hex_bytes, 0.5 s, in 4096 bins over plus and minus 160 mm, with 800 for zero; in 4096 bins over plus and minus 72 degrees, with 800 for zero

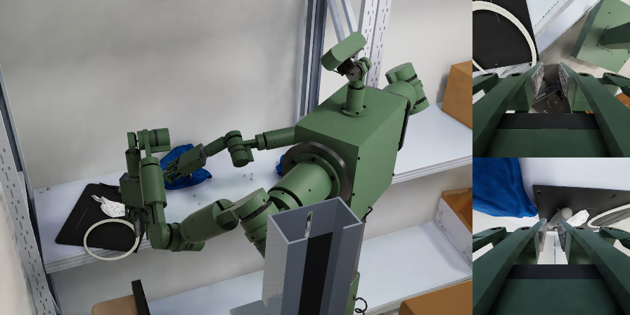R -290 1215 1629, -82 57 4, -5 0 -100, 19. L -294 1197 1328, 0 100 0, 96 0 -30, 28. Camera 1290, 0 56 83, 100 0 0

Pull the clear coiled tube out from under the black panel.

800800800800800800C437E386A7A4801801805A6C
